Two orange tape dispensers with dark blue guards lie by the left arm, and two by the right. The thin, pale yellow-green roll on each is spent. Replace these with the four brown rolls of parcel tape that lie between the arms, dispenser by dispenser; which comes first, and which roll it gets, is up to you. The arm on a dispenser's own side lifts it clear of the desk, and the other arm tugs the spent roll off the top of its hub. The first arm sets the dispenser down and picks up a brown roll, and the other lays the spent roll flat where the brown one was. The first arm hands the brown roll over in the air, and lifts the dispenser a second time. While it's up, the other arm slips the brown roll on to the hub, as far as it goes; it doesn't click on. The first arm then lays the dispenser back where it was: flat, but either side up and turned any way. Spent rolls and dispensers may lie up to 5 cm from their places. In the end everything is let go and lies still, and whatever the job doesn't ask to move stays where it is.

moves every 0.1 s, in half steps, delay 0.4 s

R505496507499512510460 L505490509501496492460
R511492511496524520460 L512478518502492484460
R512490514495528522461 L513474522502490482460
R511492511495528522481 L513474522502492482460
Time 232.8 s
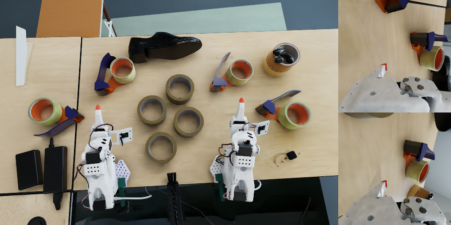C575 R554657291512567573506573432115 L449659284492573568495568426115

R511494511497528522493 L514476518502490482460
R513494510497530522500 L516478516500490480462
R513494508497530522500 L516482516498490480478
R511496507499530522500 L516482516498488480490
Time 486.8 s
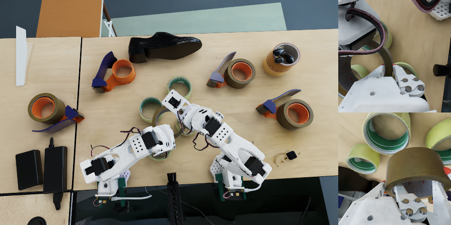C575 R506646288457580542561492578008 L505647267532594515484490598007

R496498498
R496498500
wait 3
L498504502500500502540
L495506507499500506540
L496490500499502506540
L497474492498502502533
L491462489503502490520
L487452490511500479510
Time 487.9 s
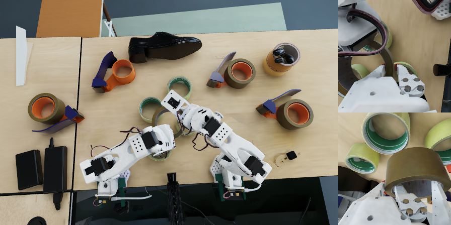C575 R506647288457580541560492579008 L504647267531594515484490598024

R502492504503502504494 L484452502511492475500
R501486508505504507494 L484462516511484477500
R499476510507504509493 L482470528509478479500
R498470514509506511494 L484474536508472481500
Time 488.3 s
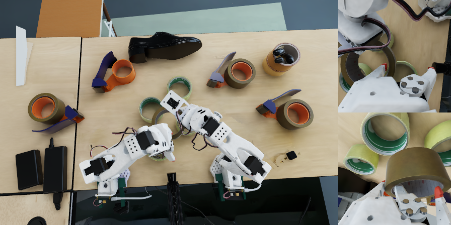C575 R506647288457581541560492579008 L503640267537591517484488598066

R500466514510506513493 L485478542506470483500
R503466512510506513493 L484480546506468485500
R503470510509506511493 L482482552506466485500
R505472511507506509494 L481484554506466485500
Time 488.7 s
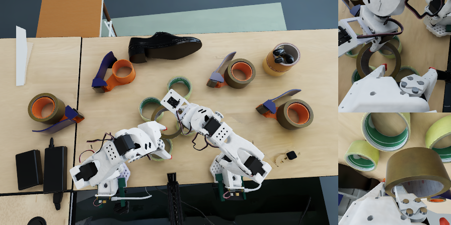C575 R505644289455578543561491579008 L500631270550582529472484595067

R509476509505506507494 L479484556506464485500
R511480509503508504494 L475484555506464485500
R509486507502508502494 L469486557506464487500
R511488507500508502494 L467488556506464487500
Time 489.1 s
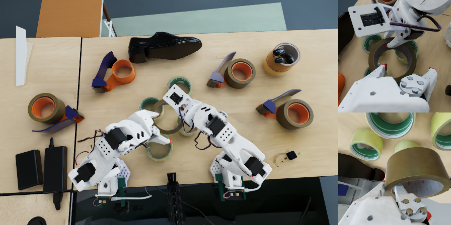C575 R505638291450571550564491576008 L496627281550574545447485583067

R513490508498508500494 L463494556503462488500
R513490510498508500494 L457498557501462490500
R511490509498510502494 L451508554497462496500
R511490509498512504494 L447516552494464497500
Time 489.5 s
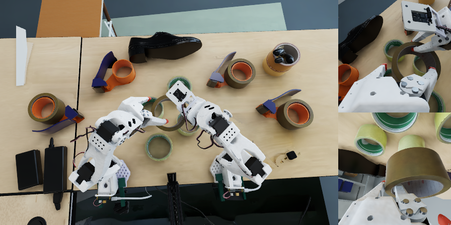C575 R506635292451569553566490574008 L490623290546566560428488568067

R509494507498508502494 L468514532496478498500
R509494507498508502494 L467522526492480499500
R509492507498510502493 L454532533486472500500
R509494507498508502494 L460532527486478500500
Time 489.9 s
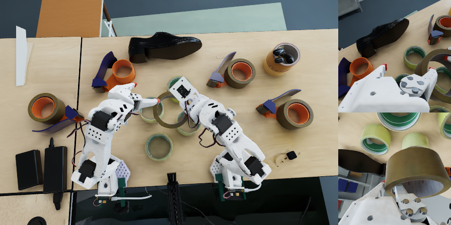C575 R508633294453569555570491571008 L481623301532563571412492547067

R509496507496508502493 L461536521486478500500
R511496507494512501494 L449542524482472500500
R509496505496508502494 L459538519482478502500
R509498505496508500494 L458538515482480500500
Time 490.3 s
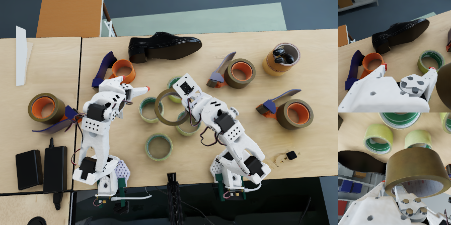C575 R509631295455568557574493567008 L473625308520565574405495530067

R513500506494510499494 L446544514480474500500
R511500505494510499494 L456538511484478500500
R509502505492510499494 L457542505482478498500
R511504505492512499494 L447550504478474497500
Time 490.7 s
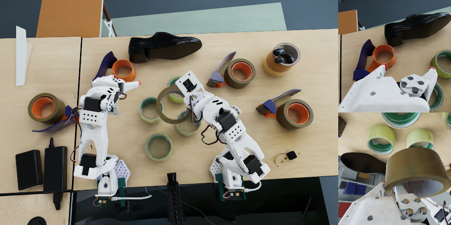C575 R511630295457570557577495564008 L465631311510570570402496517067

R511502505494510499494 L457542503480480498500
R510504503494508499494 L460538497482480498500
R512504503492510499494 L456542495482478496500
R512504503492510497494 L459542493480480496500
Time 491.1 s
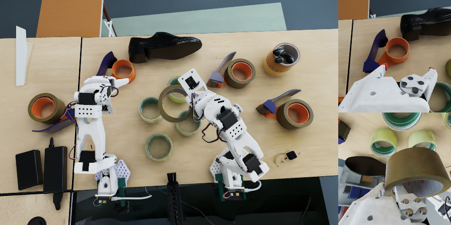C575 R513630296461572557580497560008 L456637313499577564400498501067

R508502503496506500494 L476530495486488496500
R506504503496506500494 L481524494488490497500
R508502503494506499494 L479526493488490497500
R508504503494506497494 L479528491488488497500
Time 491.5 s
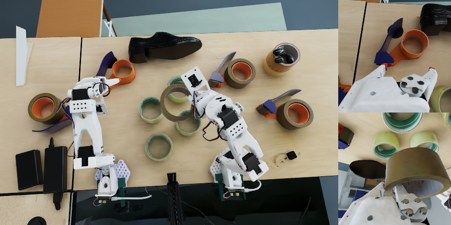C575 R514630296464574556583498556008 L447643313492583555401499487067

R506502503496506500494 L483524492488490497500
R506504503496506500494 L485520494490492497500
R506502501496504500494 L487520494490492497500
R506504501496504500494 L487518494492492497500
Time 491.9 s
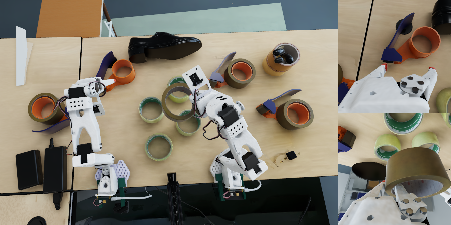C575 R515631297466576555584499554008 L443647313489586550402500479067

R506502503498504500494 L487518494492494497500
R506502503496504500494 L489518495492494497500
R504502500 L495516495494496497500
R502502500 L497512496494498499500
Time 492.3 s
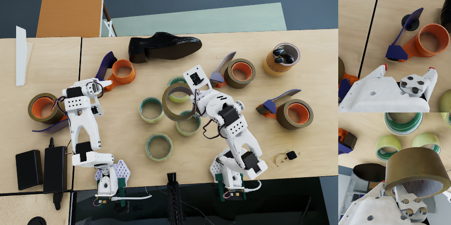C575 R516631297467577554585499553008 L440649312488588546403500475067

R504502502 L498510498
R504502502 L498508498
L498510498
L498510498
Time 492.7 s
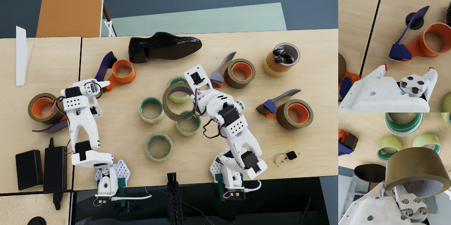C575 R516630297467577555586499552008 L439650312488589545404500473067

L498506498
L498504498
hold
hold
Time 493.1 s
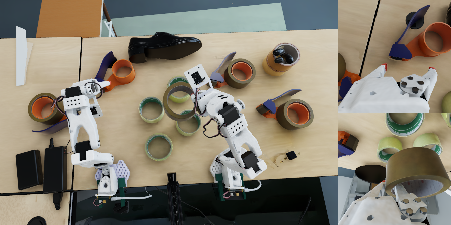C575 R516631297468578554586500551008 L439650312488589544404500473067

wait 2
L495516505
L491530511500496500500
L490538515
L494534515
L496530514
L497522512
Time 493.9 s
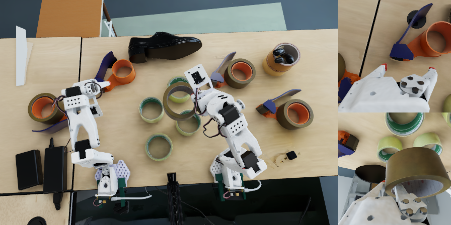C575 R516631297468578554586500551008 L438654313487590543404500472067

L497514508
L497510508
L497510510
L497510510
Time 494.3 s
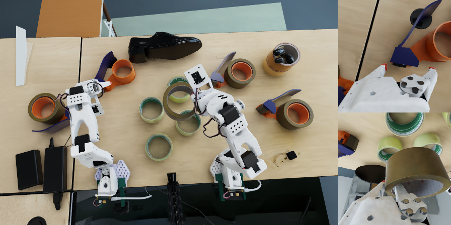C575 R516631297468578554586500551008 L437660315487590543404500471067

L497508512
L497508512
L497504512
L499498510506500501500
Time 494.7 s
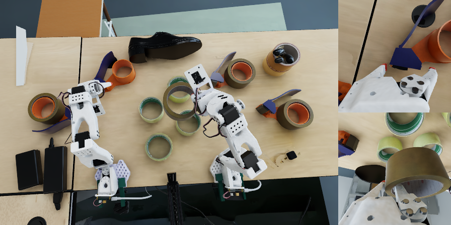C575 R516631297468578554586500551008 L436663316488590541404500471067

L499494508506500501500
L499494506
L499494506
L500494504
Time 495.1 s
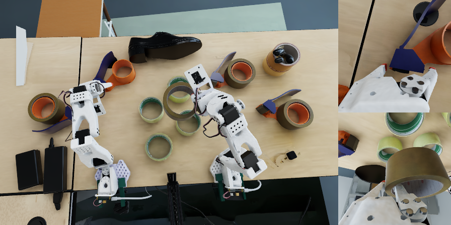C575 R516631297468578554586500551008 L436666317488591540404500471067

L500494504
L500494504
L500496504
L500496502
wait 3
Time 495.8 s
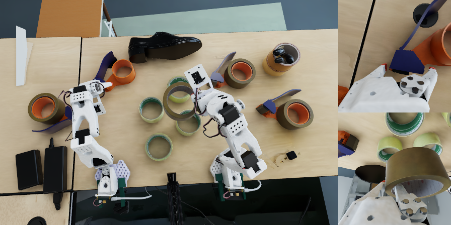C575 R516631297468578554586500551008 L436666317488590541404500471067

R494498497502498502494 L512502503500504500460
R486496496502494502494 L526502505500506498460
R486496498502492500494 L518502504500504498460
R486494498504492500494 L508500501500502500460
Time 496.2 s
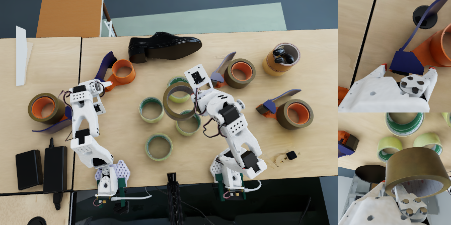C575 R516631297468578554586500551008 L436665318487590542404500471067

R486494498504492500494 L508502501500502500460
R486494500504492500494 L508502501500502500460
R486494500504494502494 L507484505502502500490
R486494498502494502494 L505466505504502500490
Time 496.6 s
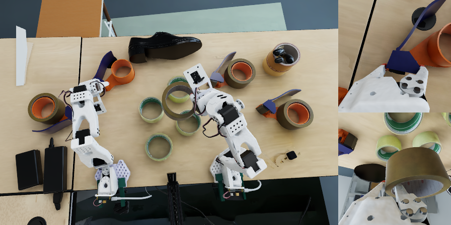C575 R515630297467577555586500552008 L436665318488590543405501470053

R484494498504492502494 L500446502
R484494500504492502494 L490422503508496503490
R488498499502494500494 L491438507510498503490
R490496499 L518448498508508503490
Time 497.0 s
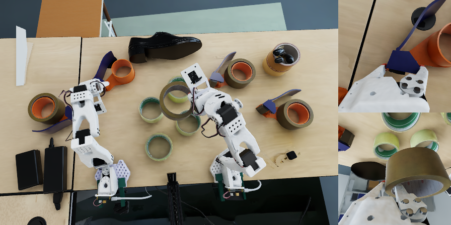C575 R513629297465576555584500554008 L437665318488590541404501471053

R488494499504494502494 L542450487504518502490
R490496499504494500494 L533454490506516503490
R488498499502494500494 L542458485510520503490
R486496498502494500494 L550458474508524503490
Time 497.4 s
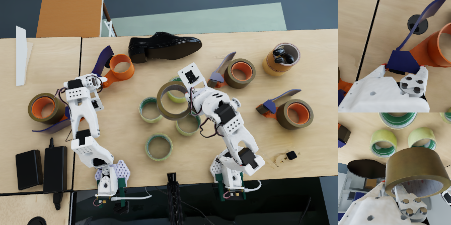C575 R512628297463575555583500556008 L437655317488591541404501471053

R488496499504494502494 L545464477506522503490
R490498497502494500494 L544476473506524503490
R488498499502494500494 L552478466507530505490
R488496499502494500494 L548478472508528503490
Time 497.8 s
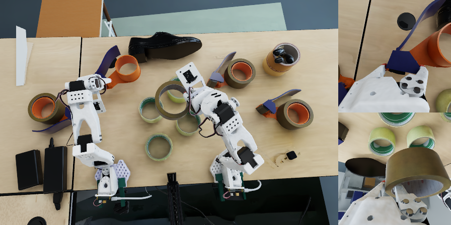C575 R510628297461574555582500558008 L445648314492590544402500481053

R490500497502494500494 L542484467510526503490
R488500497502494500494 L547488457510530503490
R490500497502494500494 L540490471510526503490
R490498499502494500494 L529496475508522503490
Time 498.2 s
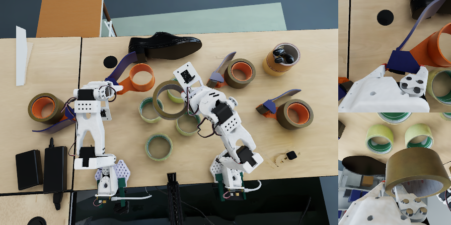C575 R508627298459573554581501559008 L455643308499588547400498501053

R488498499502494500494 L530500471508522503490
R488500497502494500494 L530500471506522501490
R492500497 L516496484506514501490
R492502497500494498494 L512500487504512500490
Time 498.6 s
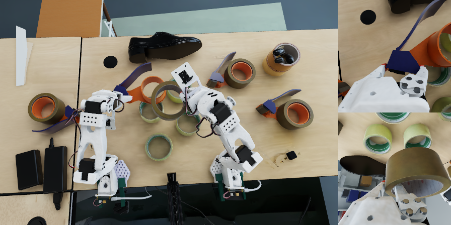C575 R508628297459574554580501560008 L462643301505587549401497516053

R490502499 L512502485504512502490
R490502497 L512502485502512502490
R492500497 L509502489504510500490
R492500497500496498494 L509502489502510500490
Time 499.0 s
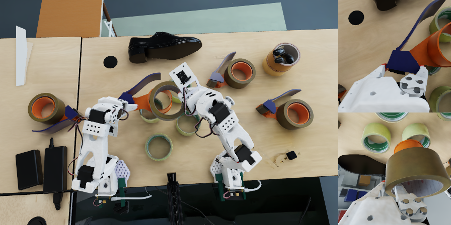C575 R507628297458574553579500562008 L467644296510586549404495527053

R492500497 L507500491504508500490
R492504497500494498494 L505498495502506500490
R489508495498492496494 L502496498
R491508495498494496494 L504494500
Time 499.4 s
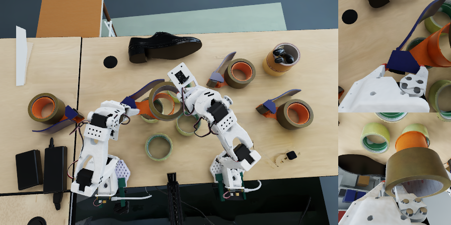C575 R506628297458574552578500563008 L468645294512587548406495533053

R494504497 L502494500
R496498498 L502494500
L502494500
L502494502
